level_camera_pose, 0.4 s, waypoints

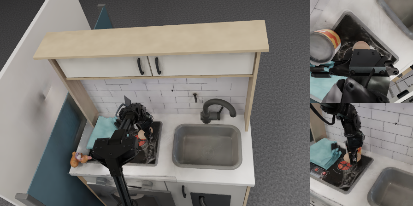R -188 867 548, 1 100 1, 56 0 -83, 30. Camera 984, -14 78 61, 99 17 0
R453717387501600501556500417030

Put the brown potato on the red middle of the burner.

R444718388501600501557500418009
